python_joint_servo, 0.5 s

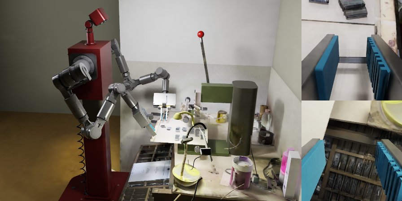R joints 117 -92 46 118 -1 -110 -147, 374 -221 91, 54 12 -83, 20 -98 -1, 41. L joints -111 -97 110 -91 -40 93 59, 413 100 31, 0 -68 -74, -100 0 0, 22. Camera 522 -1776 837, -10 93 -34, 99 10 0
right.servo_j([2.041, -1.613, 0.811, 2.052, -0.019, -1.920, -2.566])
right.gripper.move(0.041)
left.servo_j([-1.938, -1.688, 1.919, -1.581, -0.703, 1.628, 1.032])
left.gripper.move(0.022)

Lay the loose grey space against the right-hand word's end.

right.gripper.move(0.040)
left.servo_j([-2.038, -1.574, 1.815, -1.416, -0.903, 1.700, 1.276])
left.gripper.move(0.021)
